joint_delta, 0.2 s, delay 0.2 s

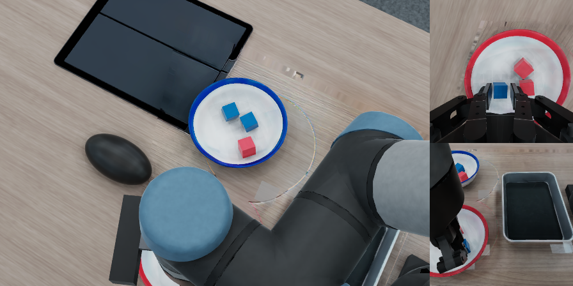R joints -187 -97 149 -143 -90 -31, 302 100 40, 0 0 -100, 42 -91 0, 27. Camera 220 190 765, 19 -32 -93, -86 -51 0

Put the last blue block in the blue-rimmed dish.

R500492498511500498473
